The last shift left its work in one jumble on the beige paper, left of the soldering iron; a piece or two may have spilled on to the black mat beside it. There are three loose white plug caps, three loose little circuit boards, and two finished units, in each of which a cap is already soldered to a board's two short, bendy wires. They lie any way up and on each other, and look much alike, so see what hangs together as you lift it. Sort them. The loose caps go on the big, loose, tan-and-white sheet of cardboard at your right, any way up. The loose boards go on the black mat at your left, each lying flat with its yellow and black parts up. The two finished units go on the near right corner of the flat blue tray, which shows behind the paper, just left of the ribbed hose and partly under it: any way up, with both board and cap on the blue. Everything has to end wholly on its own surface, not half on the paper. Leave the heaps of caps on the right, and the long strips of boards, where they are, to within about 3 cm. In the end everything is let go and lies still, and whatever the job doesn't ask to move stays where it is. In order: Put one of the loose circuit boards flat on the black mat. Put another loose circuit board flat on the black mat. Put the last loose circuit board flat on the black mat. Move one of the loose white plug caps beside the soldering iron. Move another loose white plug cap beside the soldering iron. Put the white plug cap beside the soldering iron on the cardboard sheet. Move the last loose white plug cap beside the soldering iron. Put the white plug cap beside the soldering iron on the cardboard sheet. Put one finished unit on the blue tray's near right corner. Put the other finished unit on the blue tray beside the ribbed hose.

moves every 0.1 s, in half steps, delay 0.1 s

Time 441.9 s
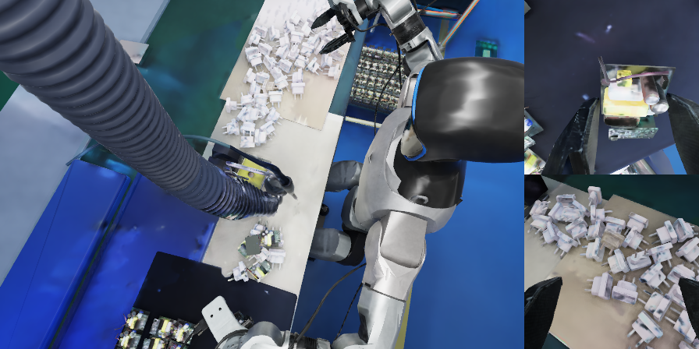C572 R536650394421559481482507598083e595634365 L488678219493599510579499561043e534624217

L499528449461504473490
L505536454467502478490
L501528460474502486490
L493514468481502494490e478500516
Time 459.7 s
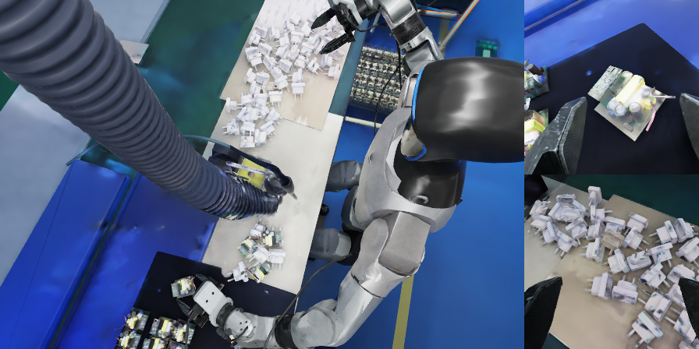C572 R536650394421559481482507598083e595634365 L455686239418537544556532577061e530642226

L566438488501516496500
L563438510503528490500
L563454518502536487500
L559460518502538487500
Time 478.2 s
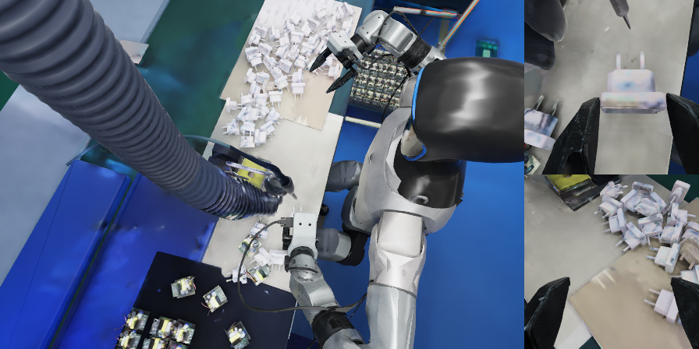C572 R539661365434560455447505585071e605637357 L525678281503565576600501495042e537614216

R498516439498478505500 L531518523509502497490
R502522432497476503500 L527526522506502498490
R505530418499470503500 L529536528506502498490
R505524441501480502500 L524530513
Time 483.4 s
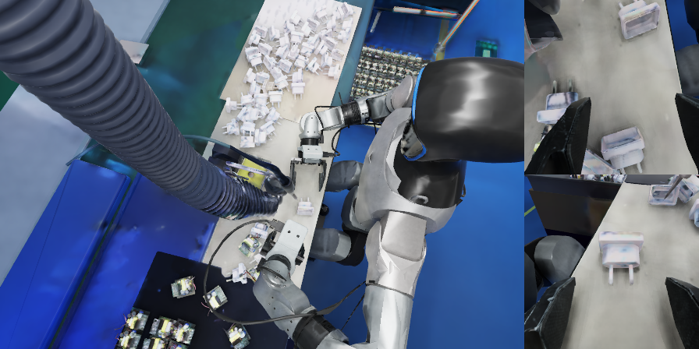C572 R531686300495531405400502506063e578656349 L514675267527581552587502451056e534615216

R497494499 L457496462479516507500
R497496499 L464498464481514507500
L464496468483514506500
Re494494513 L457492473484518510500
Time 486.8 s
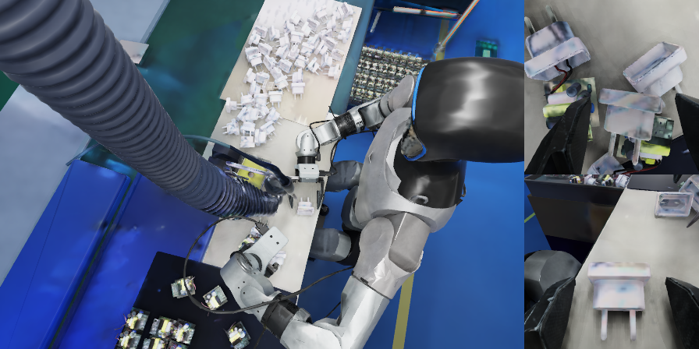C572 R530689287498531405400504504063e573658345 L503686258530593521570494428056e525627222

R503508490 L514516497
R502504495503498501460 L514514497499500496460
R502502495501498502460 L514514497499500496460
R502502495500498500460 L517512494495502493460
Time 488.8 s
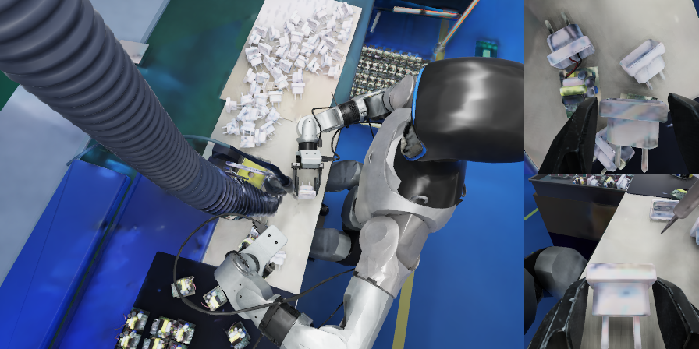C572 R530682296498532405400503503043e575655351 L502675257530593520570493429046e525619222

R499496504 L506500500
R499496504 L506500500
R499496504 L504500501
R499498504 L504500501
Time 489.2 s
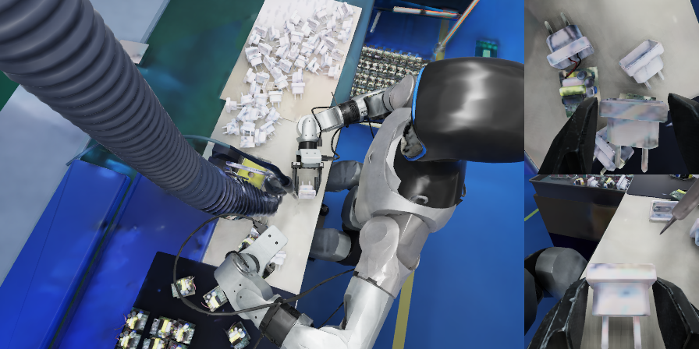C572 R530682296498532405400503503043e575655351 L502675257530593520569493428046e525619221

R499498503 L504500501
hold
hold
hold
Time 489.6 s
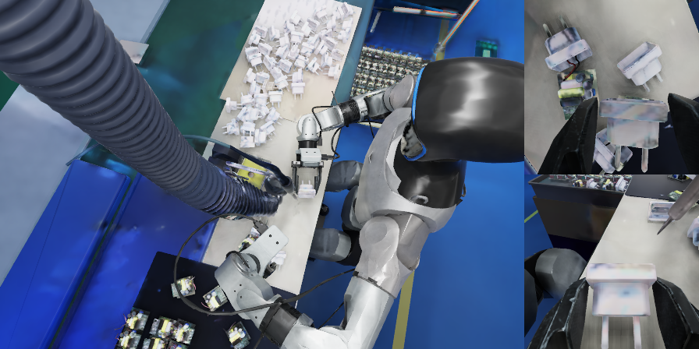C572 R530681296497531405400503504043e576655352 L503675257531593520569492428046e525618221

hold
R498500530506506498490 L510502509506492500490
R496500561509512497490 L520504521513484500490
R492498581511518496490 L527504529516478499490
R491494558506514500490 L520502527515484499490
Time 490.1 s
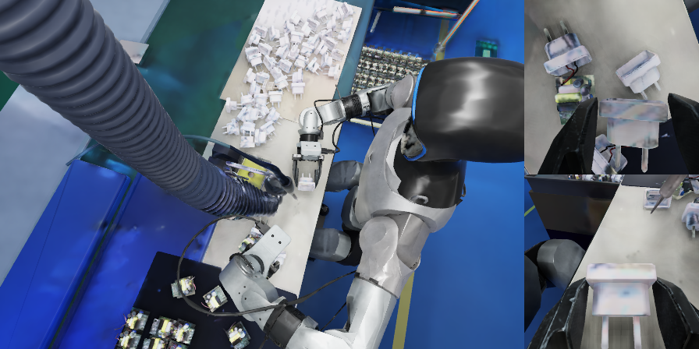C572 R530682305493536407401506510043e578653354 L506675259530591527575495434046e527617220

R491494558506514500490 L518502528515484499490
R489494567508516499490 L521504531515482499490
R489496584512520498490 L528504531516480497490
R490496563508516499490 L521504524512486498490
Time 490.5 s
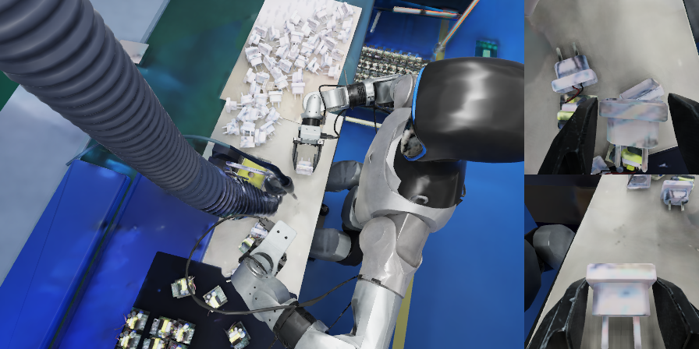C572 R529682316485541410402507519043e581649358 L509676264527588538581500442046e529615219

R489496565509516501490 L521504524512484498490
R489498572511516501490 L524506528514482497490
R488498589515520499490 L529506530516478497490
R491498565508514499490e502474523 L524506526514484497490
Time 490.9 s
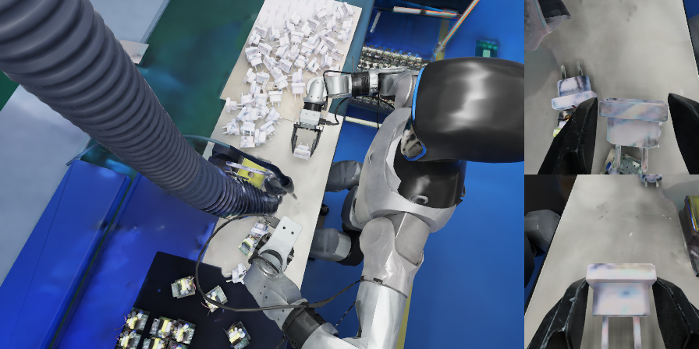C572 R528681328478547414404506528043e583646361 L513676268523585548587504451046e531613218

R491498567508516499490e501472521 L523504524514484497490
R490498575510518499490 L526506527514482497490
R488496587513520500490 L531506529516480497490
R486494570511516501490 L526506525513486495490
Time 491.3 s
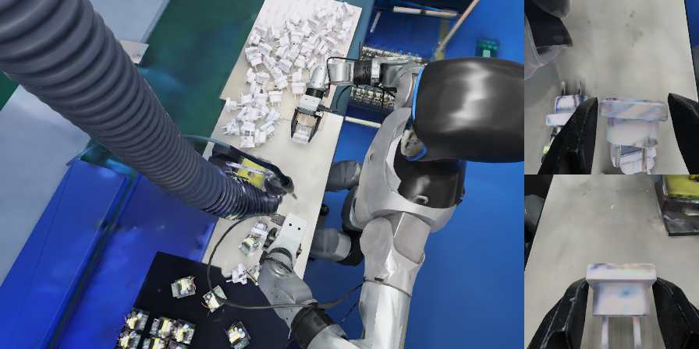C572 R528682338472551419407507536043e583642364 L516677272518581556591507460046e533611218

R486494570511516501490 L525506523513484495490
R487494579513518500490 L528506526514482497490
R488496593515522499490 L536506532518480496490
R489496573511516501490 L527504524513486495490
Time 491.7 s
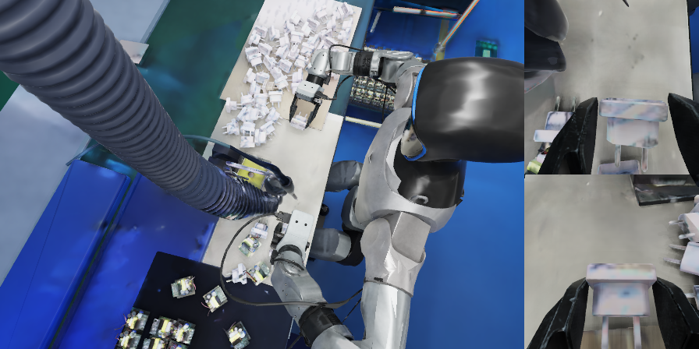C572 R526682352465557426411506546043e581640366 L520678277511575565596509472046e534611217

R484512565511516501490 L534508531517480494490
R481524562513516500490e468496507 L541508539521476495490
R486526551513514500490e472494505 L540508535517482494490
R497530528508508497490 L530514532514488497490
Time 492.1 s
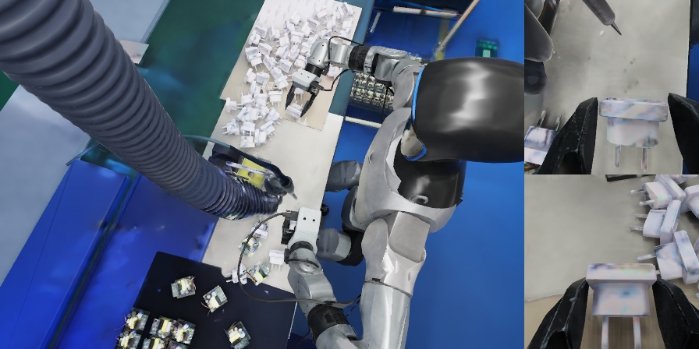C572 R524685361460561432415504553043e578640367 L524679282503568573599509487046e534614217

R498522511 L524522528510492499490
R494520506 L526526527508492497490
R496520506 L522524520506494498490
R496516508 L519518512
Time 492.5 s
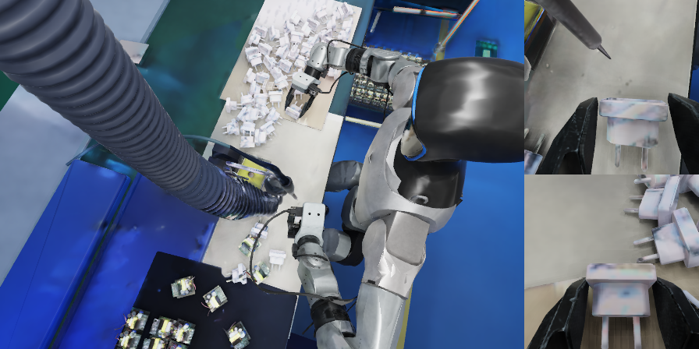C572 R523689361459560432416504554043e576641366 L526682287499564577599510494046e534620217

R499508509 L517518507
R499502509 L512520504
R501502508 L512522504
R499502509 L513520502
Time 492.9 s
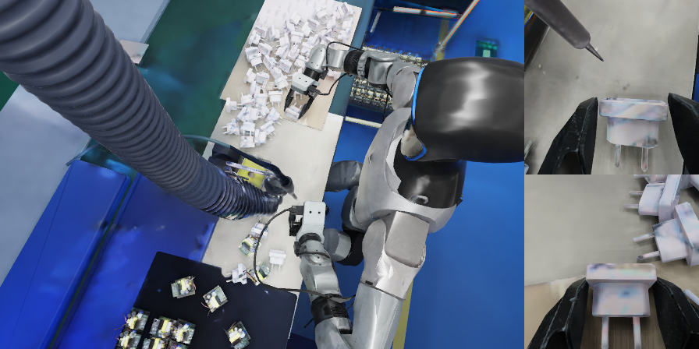C572 R523689361459560432416503554043e575641366 L527685288498564577599510495045e533624217

R499502509 L513520502
R500502506e496488508 L513516502
R501500504e498488507 L513510502
L515506501
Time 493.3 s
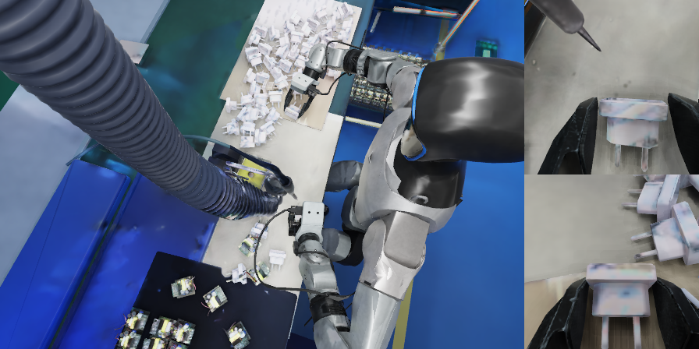C572 R523689362459562433416502554043e574641366 L527687289498564577599510495045e533626217

L515504501
L515502501
L513502502
L511500502
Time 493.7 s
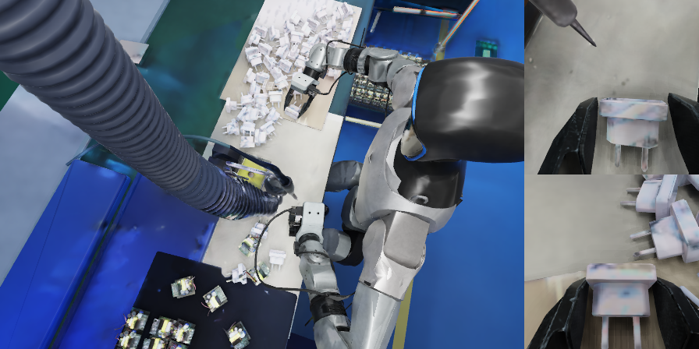C572 R523689362459562433416502554043e574640367 L527688288498564577599509494045e534627217

L510498503
L507498502
L505498502
hold
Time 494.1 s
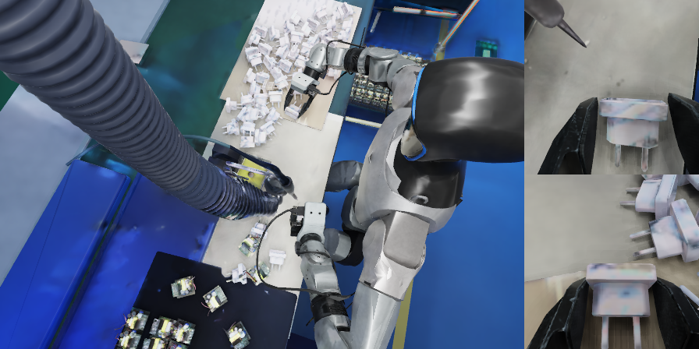C572 R523689362458562433416502555043e574640367 L528688289499564577599509494045e534627217

hold
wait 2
R500502500500500500515 L500500500500498500515
R500502500500500500515 L500500500500498500515
R500500500500500500513 L500500500500500500513
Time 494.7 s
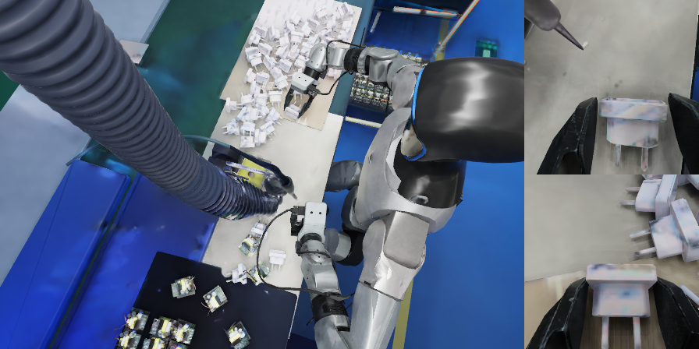C572 R524690362459562434417503555054e574640367 L529688289499564577599509494057e534627217

R496496499
R496496499
R496498499
R496498501
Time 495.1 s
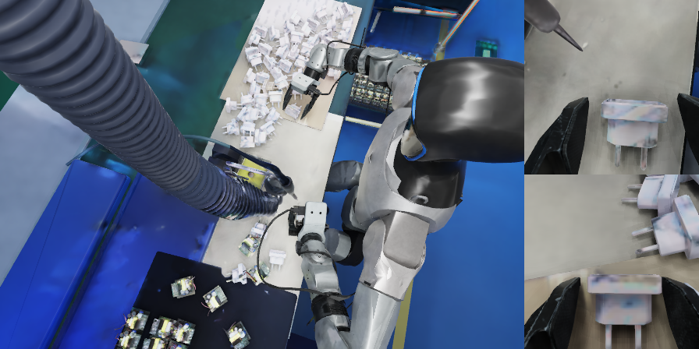C572 R524690362459562433416503555056e575639367 L529688289499564577599509494059e534625217

R508466518 L497474480
R523436535 L498448458
R523434500499496503500 L492442446497500499500
R515450450493494505500 L487444456
R507460421491492505500 L480456454501500497500
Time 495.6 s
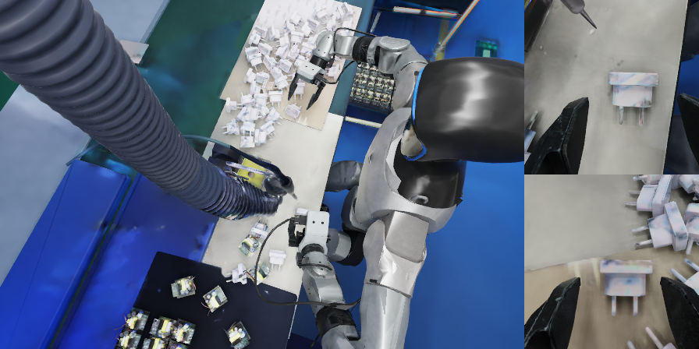C572 R528682363460563433415503553056e581634369 L528680280500566575599509492059e535612217

R501466417493492505500 L472468444497498497500
R498472416493492505500 L466476440494498496500
R500478415495492504500 L465480436494498494500
R502484438497496503500 L472488450495498498500
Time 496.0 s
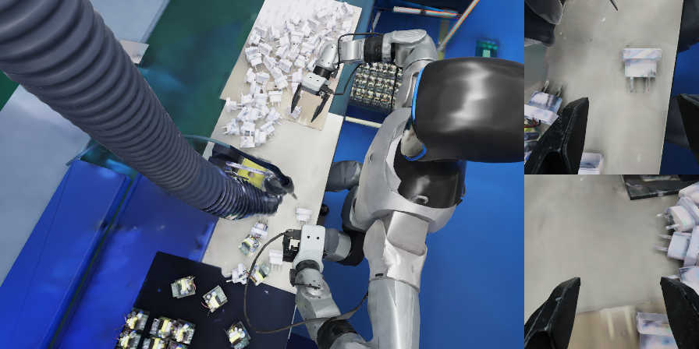C572 R528677349462559429413502548056e587629370 L523675270502568573599507491059e537603218

R506490437496496501500 L468488452495498498500
R505496430494496502500 L463490443490498497500
R509496416494492502500 L453490432489498498500
R509500440498494501500 L463492447491496499500
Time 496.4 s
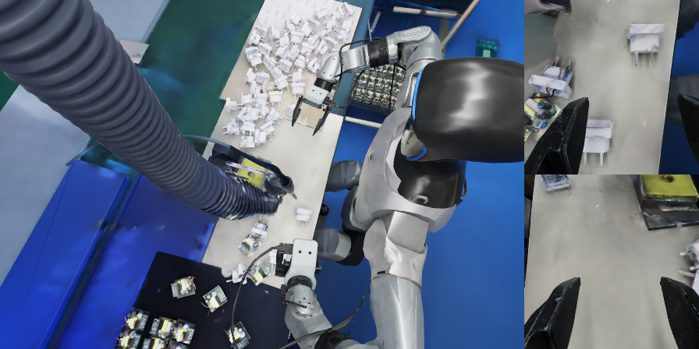C572 R529675337463556426411501546056e588628370 L519673261506571570599503489059e537601219

R512506437497494499505 L459504455487498498506
R512512430497494499505 L453516457482500496506
R513514415496492499500 L442524448475500496500
R510512437498492501500 L453516457480498498500
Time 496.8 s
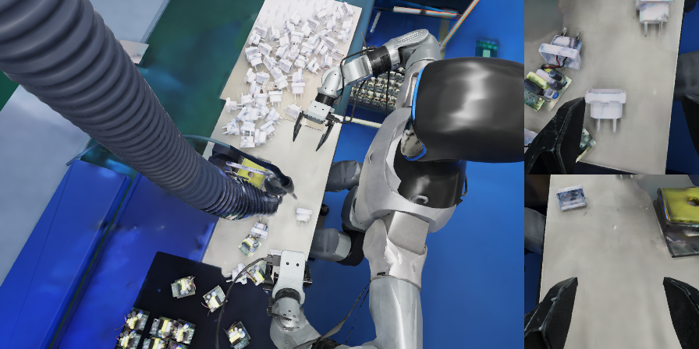C572 R530676325465554424410502543060e588631369 L514676255511576564599499485064e537603218

R510516437498492501505 L467506473488496502500
R510520431498492501505 L480498486495496504500
R512522420496492501500 L485498493
R515520440498494501500 L485496494
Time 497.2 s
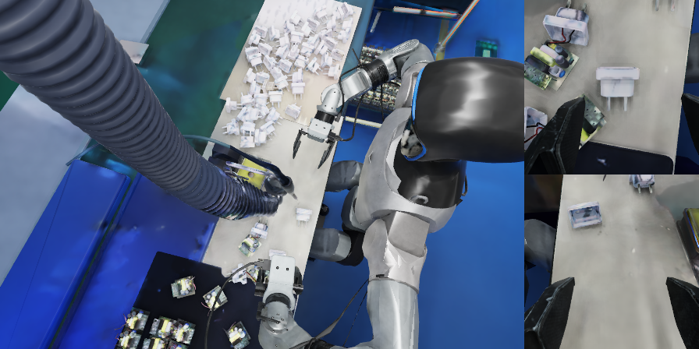C572 R530678313467552421408502539065e586637367 L512677252511579560599497486064e536605218

R514518449500494500505 L485496494
R511514454500494500505 L485496494
R509512452498494501500 L488496496
R510510461498494501500 L493498498
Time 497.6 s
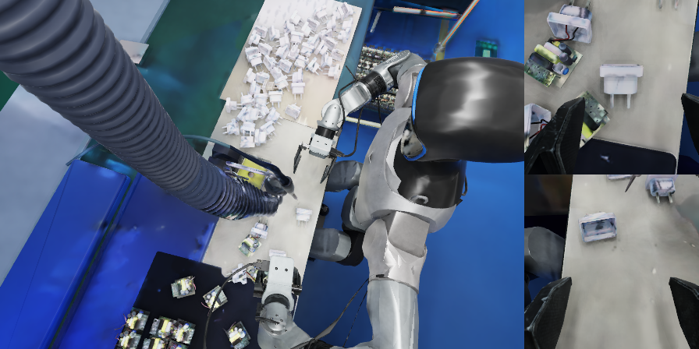C572 R531681307469552420407501537069e584641365 L511677251510579560599498486064e536605218

R510508467 L496498499
R510508473
R508506474
R508504474498496501500
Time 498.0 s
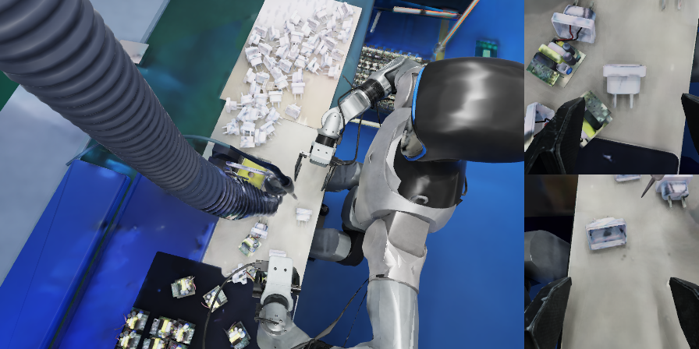C572 R532683302470552420407501536069e583644363 L510677251509579560599499487064e536605218

R508502474
R509502476
R507502483
R506500487
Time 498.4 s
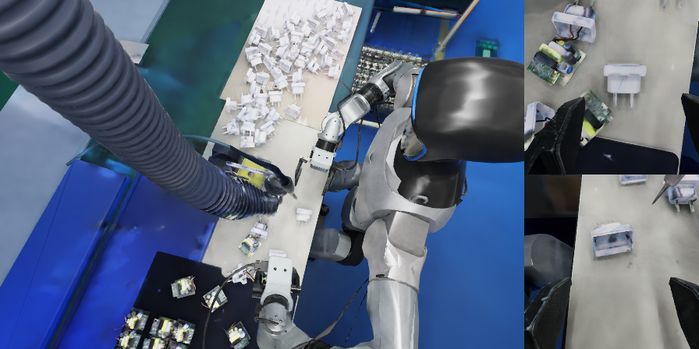C572 R532683299470551420406501535069e583646362 L510677251509579560599499487064e536605218

R505498490e506508492
R505498490e506508492
R506496492
R506498494
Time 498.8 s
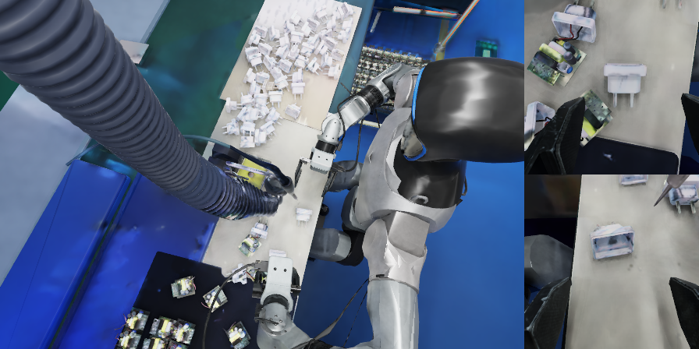C572 R532683299470551420407501535069e583647361 L510677251509579560599499487064e536605218

R506498494
R504500494
R505500496
R503500497
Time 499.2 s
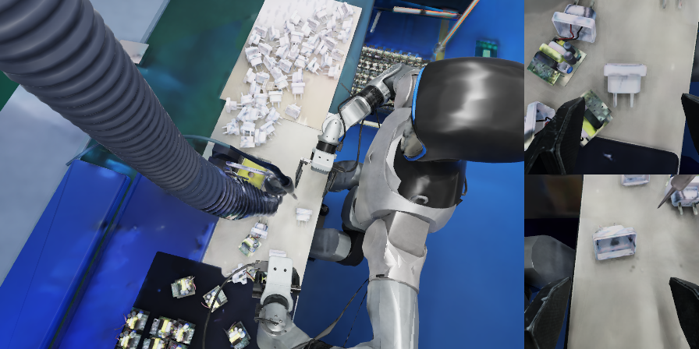C572 R532683298470551419406501535069e583647361 L510677251509579560599499487064e536605218

hold
hold
hold
R494504487498486501500
R488508477499472503500
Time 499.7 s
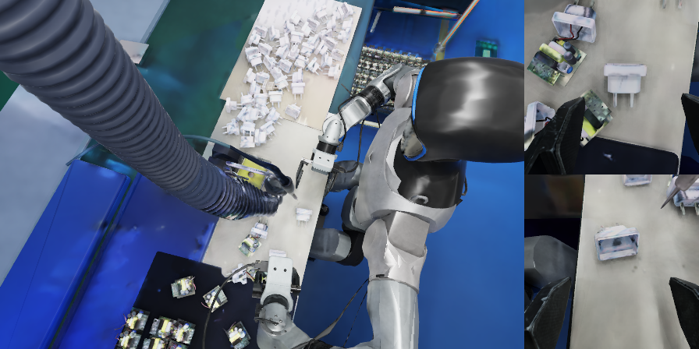C572 R533683298472551419406501534069e582647360 L510677251509579560599499487064e536605218

R483518470499466504496 L499526515499500498500
R484524467501466502500 L500550532
R489530462502478499500 L503562539
R492534458502488499500 L505558534
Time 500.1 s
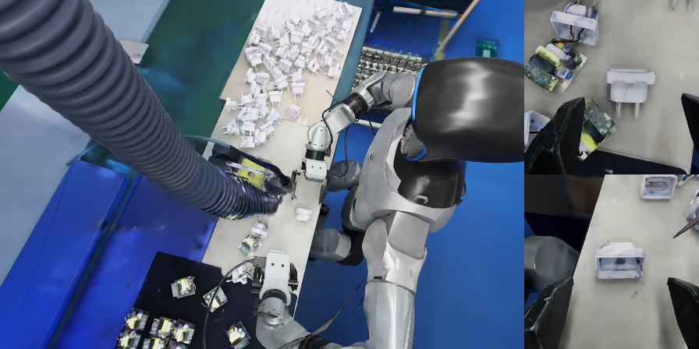C572 R530685291486549414401499515066e573650357 L510682255509579561599498489064e535609217

R496528465 L506546530
R493522475 L506534523
R492512490 L505518513
R492506496 L505508507
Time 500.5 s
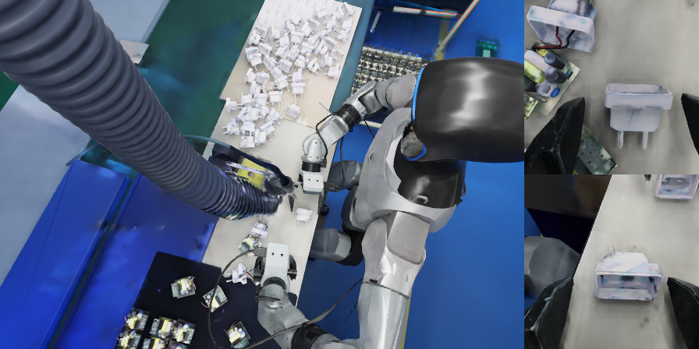C572 R530690285491550414401501511066e570653353 L510689259509580560599498489064e533616217

R493498498501500502460 L504504505500502500460
R494500500501502502460 L506502504499502498460
R494500502501502502460 L506502504499502498460
R494500502503502501460 L508502504499502498460
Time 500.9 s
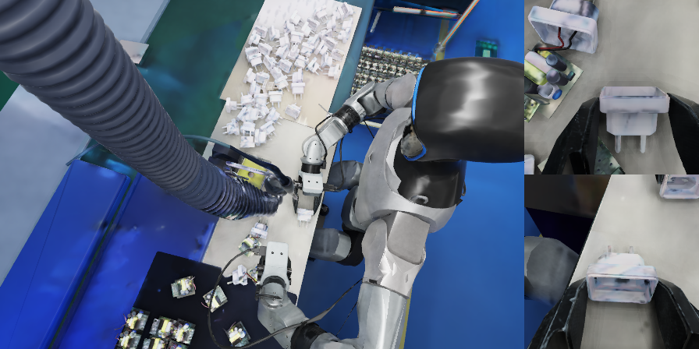C572 R529690285490550414401500511043e569654353 L509689259508580560599498489043e533617217

R494500502500502500460 L508502504502502499460
R496500501500500500460 L506502504502502499460
R499490522 L506482504
R500482538 L505464502
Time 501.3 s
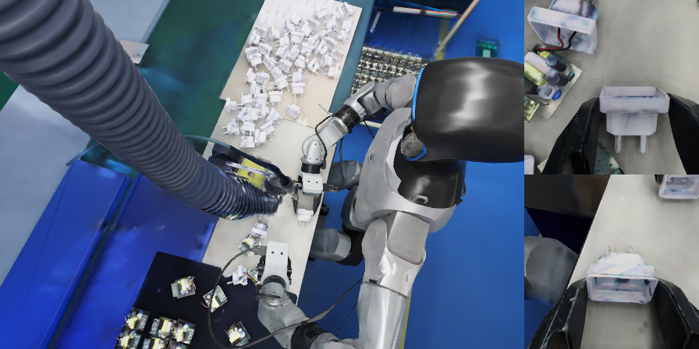C572 R529690286490550414401499511043e569653354 L510689259508580559599498489043e533615217

R503478533 L505464502
R506478523 L498464507
R507482521 L496466508
R507486525 L496464506
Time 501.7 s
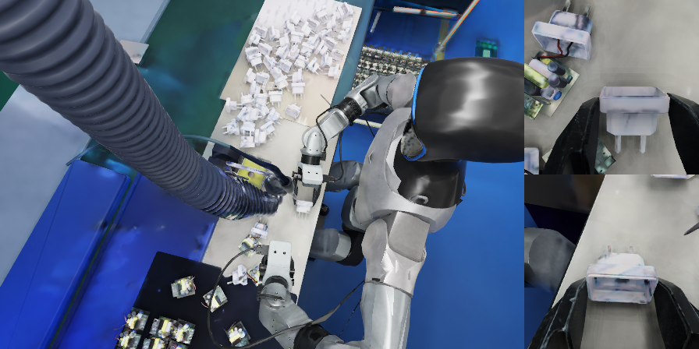C572 R529688292489551415401499512043e571651357 L511683259509581559599497488043e534611217

R505486520 L496468506
R505488515 L496474508
R505488513 L496476506
R505490515 L496476506
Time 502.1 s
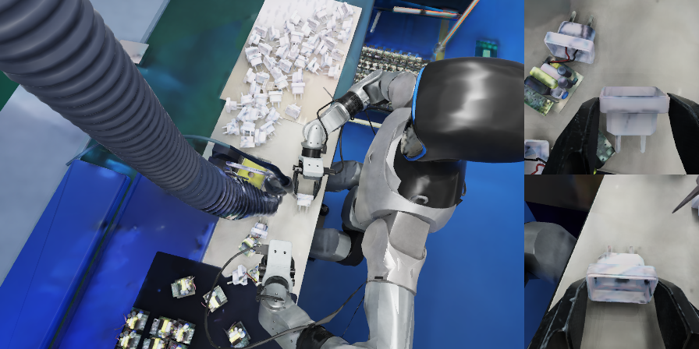C572 R529687295489551415401499512043e572649359 L511680259509580559599497488043e535608217

R505488515 L495476504
R505490513 L496480506
R503492508 L496486506
R503492501 L496490506
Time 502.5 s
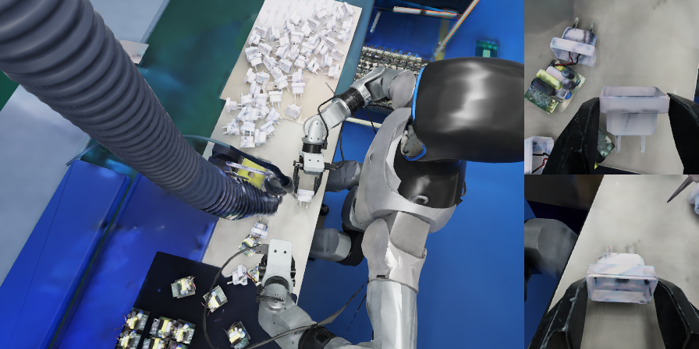C572 R530686298489551414401499512043e573648360 L511677259509580559599497488043e536605218

R503494501 L495492504
R503496501 L494494502
R503496501 L494494502
R502496499 L494494502
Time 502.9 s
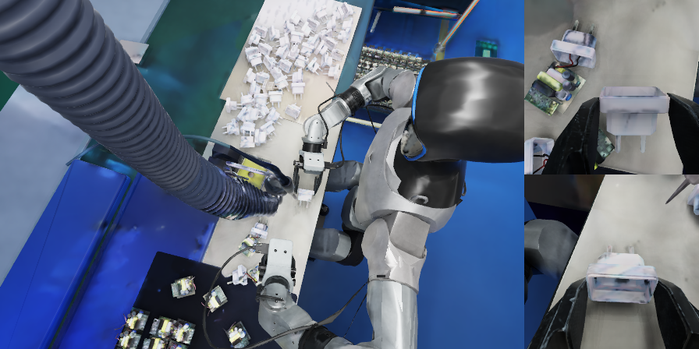C572 R530686298490550414401499512043e573648360 L511677259509580559599497488043e536605218

L496496501
hold
hold
hold
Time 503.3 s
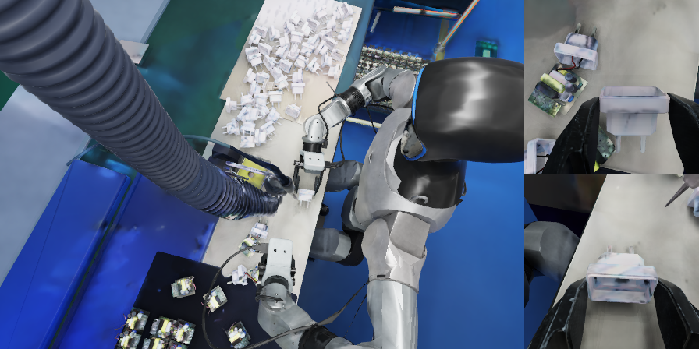C572 R530686298490549414401499512043e575647361 L510676260509580560599498488043e536605218

hold
R505498528500508500490 L519502523508506497490
R511496556502516499490 L538504548516512497490
R512492570501522502490 L553506566522518497490
R504490547499516503490 L545508550516514497490
R502488548497516503490 L546508548516514497490
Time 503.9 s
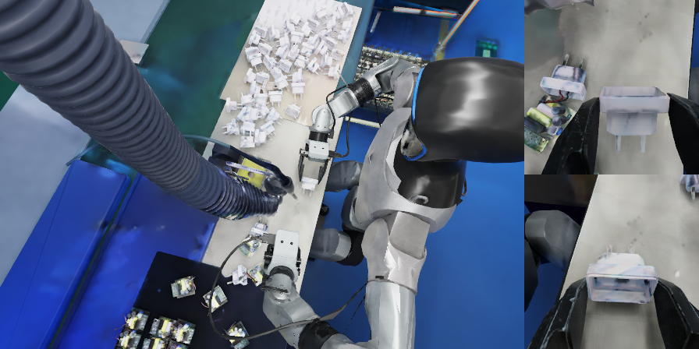C572 R533686308482551416402501521043e581643364 L516676269514573567598498481043e535608217

R504490560499520503490 L551510554518516496490
R510492577500524500490 L560510564521518495490
R502492554501518502490 L545508544513514495490
R501492557501518502490 L538518537509510497490
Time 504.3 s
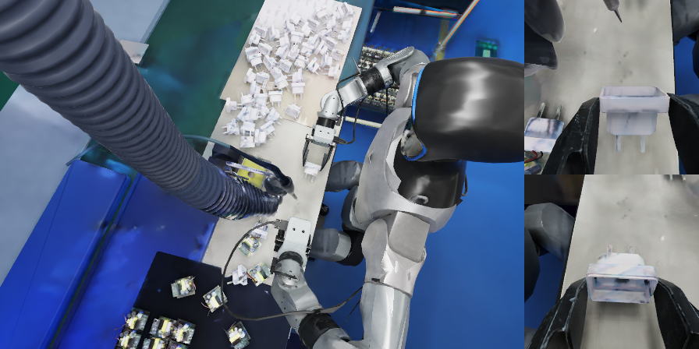C572 R535685317474551418405502531043e587638366 L522677277520565573597499475043e534614217

R505494568501522502490 L535530539508508497490
R510496585503526501490 L537534546510510499490
R509492586501526502490 L529536528504508499490
R507490588501526502490 L519536512
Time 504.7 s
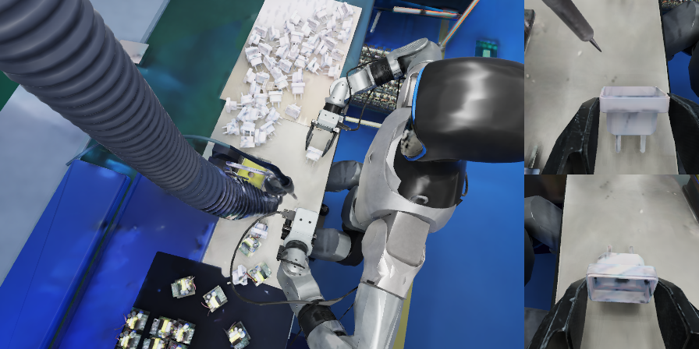C572 R537684328464551422409502542043e592633367 L527681285524560576596499471043e533621217

R509492588503526501490e526486495 L510538505
R510492590503526501490e523490494 L510526503
R511494592503526501490 L511514501
R511492593503526501490 L510506499
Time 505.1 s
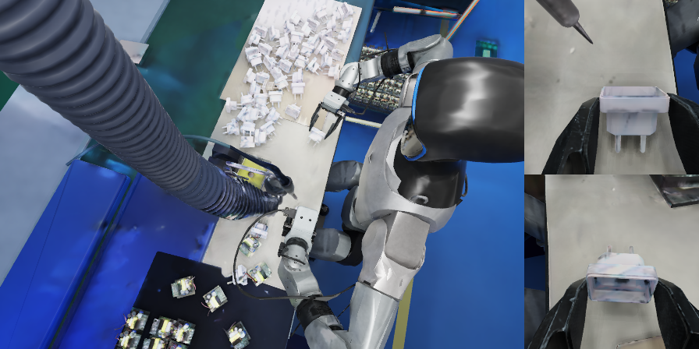C572 R540682342453551427417502555043e596630366 L528686286524560576595500470043e532627218

R514494595504526499490 L511504501
R515496592504526499490 L511504501
R514496584504524499490 L511504501
R512498566504520499490 L509502501
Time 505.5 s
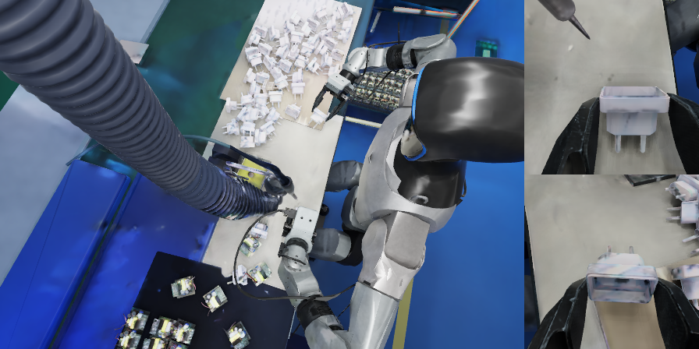C572 R542681356444551435425501566043e597630366 L528686285524561576595500470043e532627218

R506512549503516497490 L505500502
R500522538501514497490 L503498503
R499528534501514497490
R503528528502512495490
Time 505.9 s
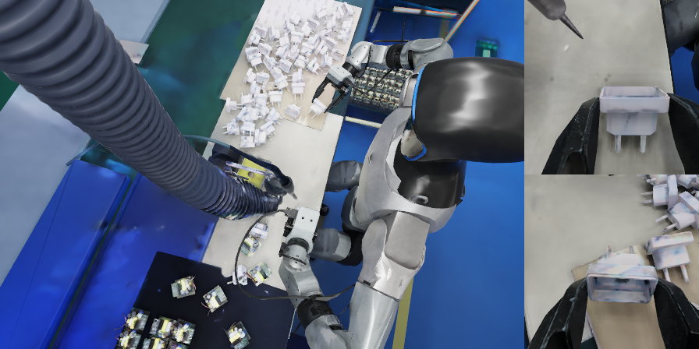C572 R542682363438550440430501572043e596632366 L529686286525561575595499469043e532627218

R505520521502508495490
R506518513502504495490
R506520506
R506524504
